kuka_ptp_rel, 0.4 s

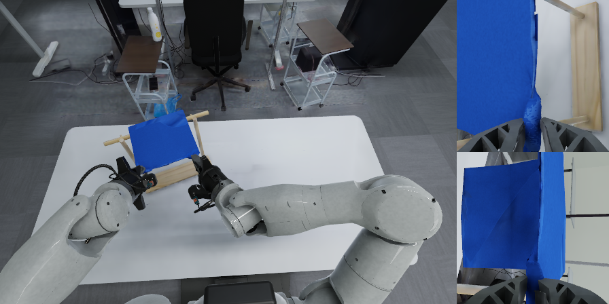R joints -133 65 149 -131 69 39 -30, 431 100 392, 79 54 -29, 29 9 95, 9. L joints 67 39 -93 -131 -64 39 -34, 386 253 402, 66 -5 -75, -73 -24 -63, 9. Camera 102 16 1033, 47 -3 -88, -6 -100 0

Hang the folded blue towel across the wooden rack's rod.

R: PTP_REL {A1 -2.61, A2 2.07, A3 -2.42, A4 -0.34, A5 0.22, A6 -0.53, A7 -5.02}
R: GRIP(0.0)
L: PTP_REL {A1 2.37, A2 -1.25, A3 1.54, A4 -0.80, A5 0.60, A6 -0.44, A7 1.89}
L: GRIP(0.0)
